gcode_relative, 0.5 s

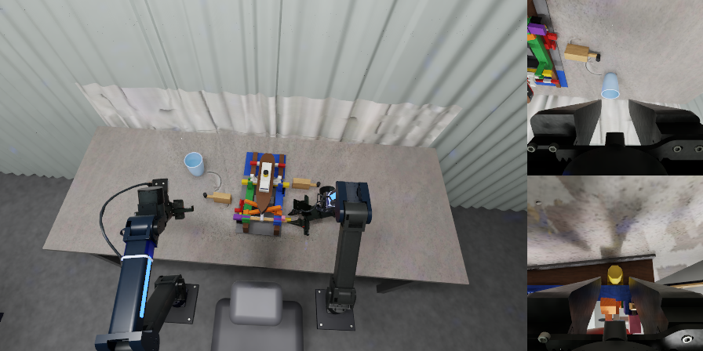R 325 -122 45, -3 79 -61, -99 5 11, 35. L 253 289 312, 57 8 -82, -13 99 1, 35. Camera -82 -27 1173, 47 2 -88, 4 -100 0

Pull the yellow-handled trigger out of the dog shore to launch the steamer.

T1 G91 G1 X2.3 Y15.0 Z-9.4 A0.0 B0.0 C0.0 S35.9
T2 G91 G1 X0.0 Y0.0 Z0.0 A0.0 B0.0 C0.0 S36.4
